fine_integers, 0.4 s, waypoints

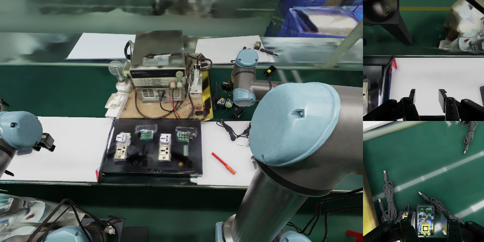R 659 -264 78, 27 -13 -95, -42 -91 0, 53. L 290 488 207, 0 1 -100, 1 100 1, 46. Camera 73 -3 755, 53 1 -85, 2 -100 0
65940,-26425,7796,29722,-6496,4566,5263,29038,48847,20716,-96,-31415,-91,4553

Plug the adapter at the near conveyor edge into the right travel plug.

66681,-26751,5052,29735,-6439,4580,5220,29035,48843,20716,-103,-31422,-101,4461
